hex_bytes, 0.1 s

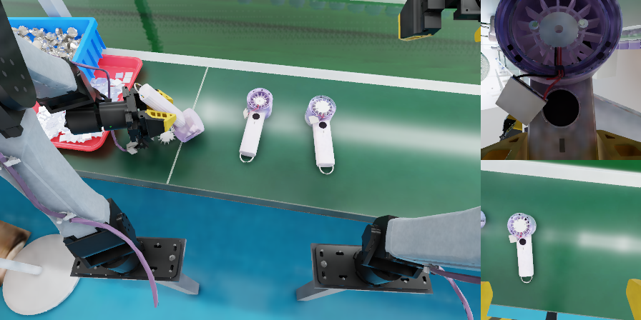R 287 240 348, 2 89 46, 100 0 -4, 93. L -165 439 386, 94 19 29, -30 1 95, 39. Camera 549, -2 86 51, 100 2 0

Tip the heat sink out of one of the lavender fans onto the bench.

800800800800800800000800800800800800800A7C
